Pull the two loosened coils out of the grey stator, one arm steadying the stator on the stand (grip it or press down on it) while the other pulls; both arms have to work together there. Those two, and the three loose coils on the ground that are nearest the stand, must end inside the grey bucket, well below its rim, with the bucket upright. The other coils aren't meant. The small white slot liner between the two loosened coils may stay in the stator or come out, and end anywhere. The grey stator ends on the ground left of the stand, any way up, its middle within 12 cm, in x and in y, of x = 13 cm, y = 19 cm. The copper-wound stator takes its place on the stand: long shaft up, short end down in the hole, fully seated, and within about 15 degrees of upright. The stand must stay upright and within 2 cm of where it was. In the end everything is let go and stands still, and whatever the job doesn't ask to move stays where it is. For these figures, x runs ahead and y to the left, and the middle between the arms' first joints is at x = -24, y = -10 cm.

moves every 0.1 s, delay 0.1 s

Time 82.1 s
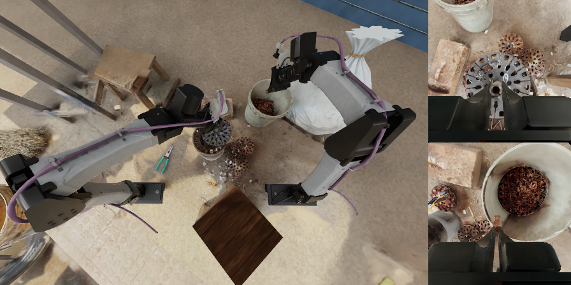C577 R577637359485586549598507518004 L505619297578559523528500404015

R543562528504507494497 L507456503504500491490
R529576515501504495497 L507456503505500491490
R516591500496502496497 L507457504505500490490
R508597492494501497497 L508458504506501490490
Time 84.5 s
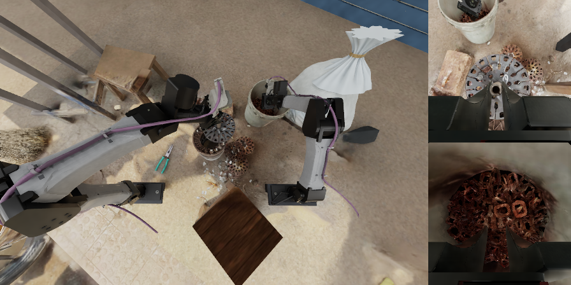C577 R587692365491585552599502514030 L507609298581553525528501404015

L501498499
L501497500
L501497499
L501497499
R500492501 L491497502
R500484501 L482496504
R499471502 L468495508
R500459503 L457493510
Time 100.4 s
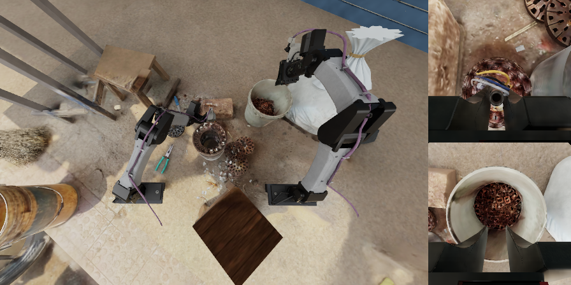C577 R587638368492585552599501513030 L500700328586551498499497400015

L509470514505502493490
L509470513505502493490
L509470513505502493490
L509471513505502493490
L508472513505502494490
L508472512505502494490
L508473512505502494490
L508473512504502494490
L509474511504502494490
L511474509504503494490
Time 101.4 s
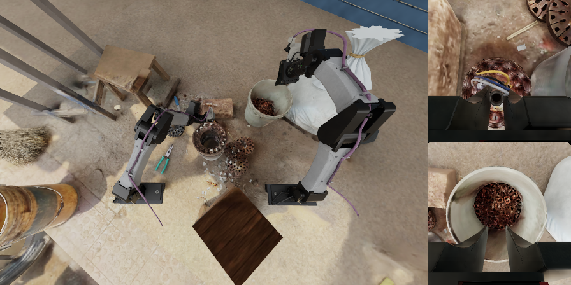C577 R587638368492585552599501513030 L498700330586550499501497400015

L512475506504504495490
L512477504504504495490
L510481502503503496490
L507484502503502497490
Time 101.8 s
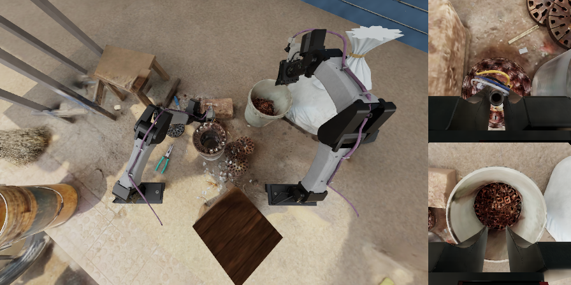C577 R587638368492585552599501513030 L500697331588547498499498400015

L505486503503501498490
L503489503
L502494501
hold
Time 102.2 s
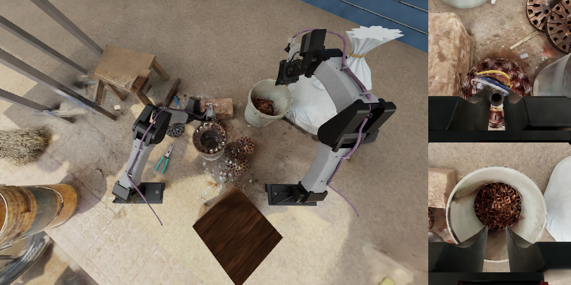C577 R587638368492585552599501513030 L501693333589545499498502400015

L499506497
L498508496
L498508496
L498498497
L498489497
L499469499
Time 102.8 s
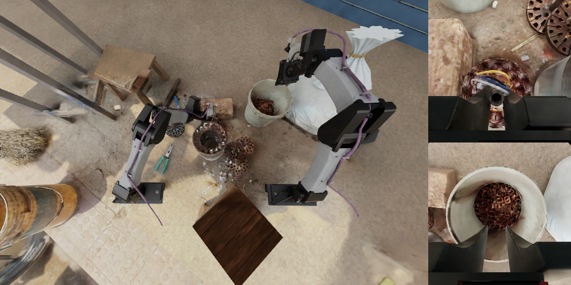C577 R587638368492585552599501513030 L501692332589546499498501400015

L500449501501500499490
L502431504503500498490
L503421506504500497490
L502420504503500498490
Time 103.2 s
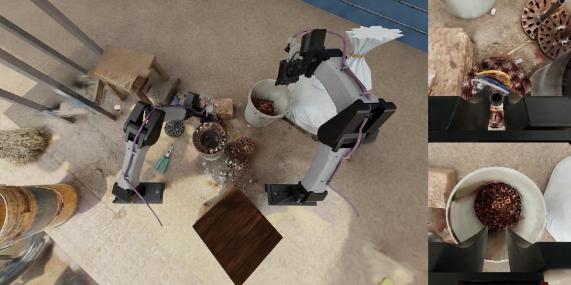C577 R587638368492585552599501513030 L501675333589546499498500400015

L500426501
L499433498500498500490
L499437499500497500490
L500435503501495500490
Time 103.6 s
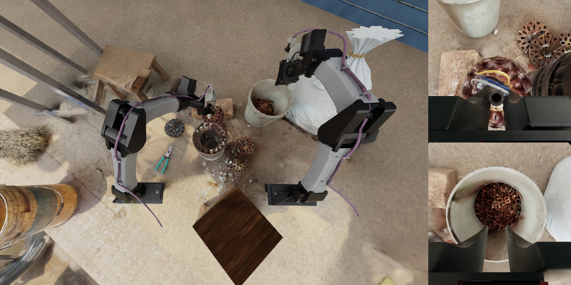C577 R587638368492585552599501513030 L501650331589546499499499400015

L501428506502494500490
L503420511504493500490
L504414514506492499490
L504430514506494497490
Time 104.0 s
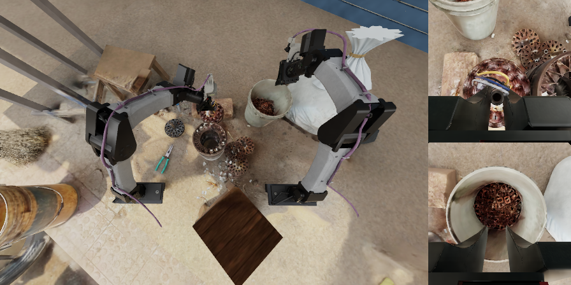C577 R587638368492585552599501513030 L501641329587549500501498400015

L500500500500500500490
L500500500500500500490
L502502500500501497490
L501503500
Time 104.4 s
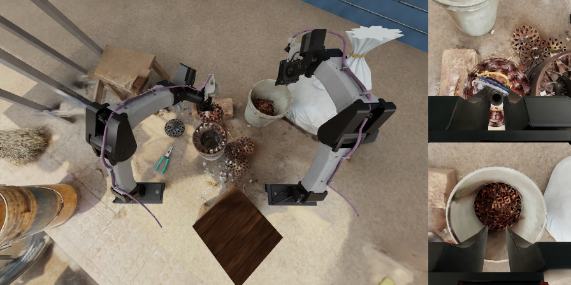C577 R587638368492585552599501513030 L501640329586551500501497400015

L498505499
L497506499
L497506499
L497506499
L497506499
L498506498
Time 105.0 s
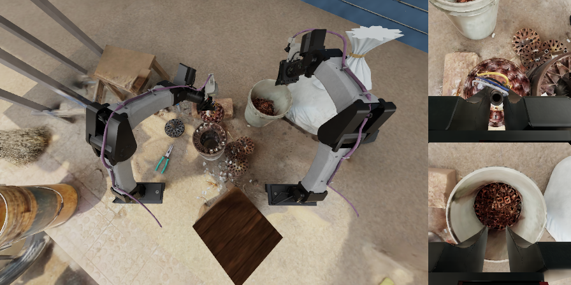C577 R587638368492585552599501513030 L501640329587550500501498400015

L499506499
L498505500
L499504501
L499504501
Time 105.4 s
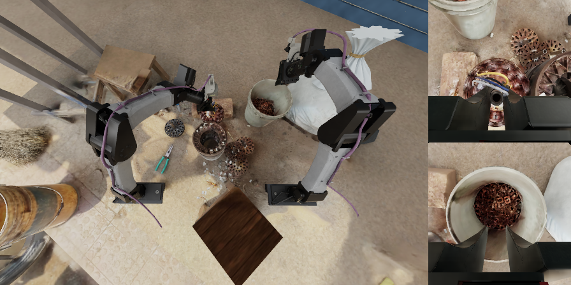C577 R587638368492585552599501513030 L501640328586551499501496400015

L499503501
L499503501
L499500508
L500497515
L501490521
L503486527
L503470526503499497490
L502455525505498496490
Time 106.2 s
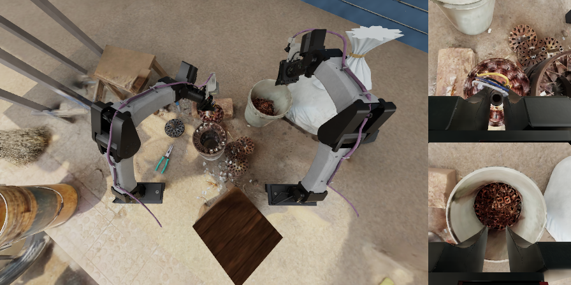C577 R587638368492585552599501513030 L501641329584554496501491400016

L502441524506497495490
L504427523507496493490
L506429522508497490490
L508423517508498489490
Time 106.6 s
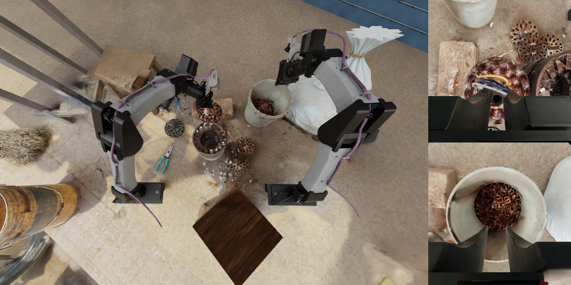C577 R587638368492585552599501513030 L500630335584554500505493400016

L505432506506498494490
L502436495502496497490
L502435492503495498490
L501441480505494497490
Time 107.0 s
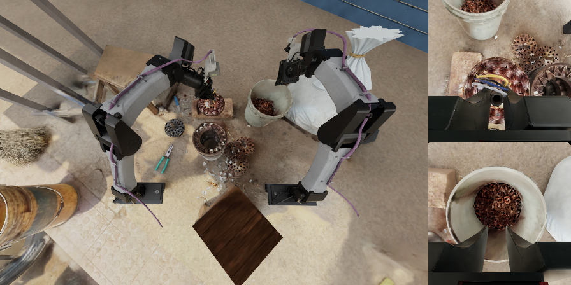C577 R587638368492585552599501513030 L500622334584554501508490401016

L500446470507494497490
L501456466506496497490
L500472458501496499490
L501489458500495500490
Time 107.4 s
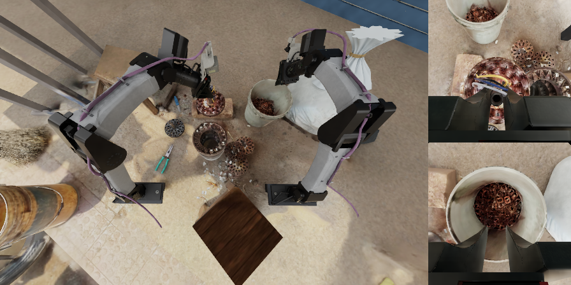C577 R587638368492585552599501513030 L500608323586550508511496401016

L499500465500495502490
L496503466499493503490
L496501468501492503490
L495496475503492502490
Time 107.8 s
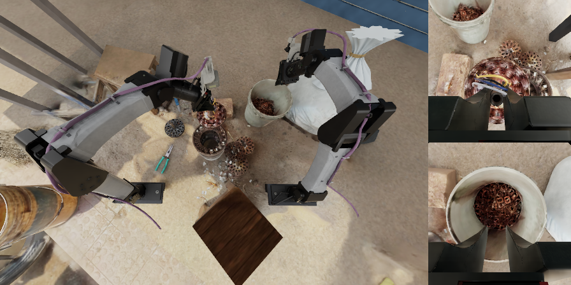C577 R587638368492585552599501513030 L500612309585552507513492401016

L496493472503492502490
L497493470504492501490
L497495474503492502490
L497504475502492502490
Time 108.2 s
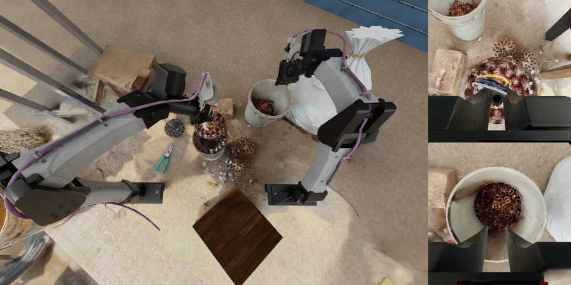C577 R587638368492585552599501513030 L499610297585552509515493401016

L498512477502491502490
L497513490503491503490
L496520500502491504490
L498523509503491503490
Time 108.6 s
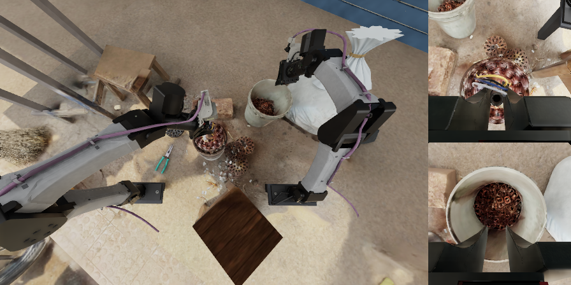C577 R587638368492585552599501513030 L499614287585552508515491402016

L498520514505491503490
L497520514504492504490
L498518514504493503490
L500515514504494503490
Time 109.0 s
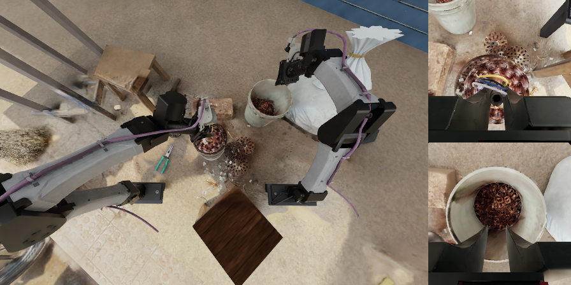C577 R587638368492585552599501513030 L498619287585552511517492402016

L500515513503494503490
L500516513503494503490
L500518513503494504490
L499521512502494504490
